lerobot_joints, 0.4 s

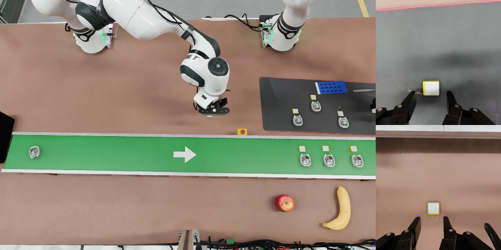R joints 50 55 8 -63 -7 119 58, 430 114 77, 0 0 -100, 2 -100 0, 38. L joints 32 29 12 -119 -10 146 58, 408 943 30, -2 0 -100, -12 -99 1, 50. Camera 859 22 1055, -33 -1 -94, 0 100 -2
{"right_j1.pos": 50.3, "right_j2.pos": 55.2, "right_j3.pos": 7.8, "right_j4.pos": -63.0, "right_j5.pos": -6.9, "right_j6.pos": 118.6, "right_j7.pos": 58.1, "right_grip.pos": 42, "left_j1.pos": 31.9, "left_j2.pos": 28.9, "left_j3.pos": 12.2, "left_j4.pos": -118.6, "left_j5.pos": -9.7, "left_j6.pos": 145.5, "left_j7.pos": 58.2, "left_grip.pos": 55}

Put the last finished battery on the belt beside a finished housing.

{"right_j1.pos": 50.3, "right_j2.pos": 55.2, "right_j3.pos": 7.8, "right_j4.pos": -63.0, "right_j5.pos": -6.9, "right_j6.pos": 118.6, "right_j7.pos": 58.1, "right_grip.pos": 43, "left_j1.pos": 32.6, "left_j2.pos": 30.9, "left_j3.pos": 11.1, "left_j4.pos": -118.0, "left_j5.pos": -11.2, "left_j6.pos": 148.0, "left_j7.pos": 59.5, "left_grip.pos": 55}
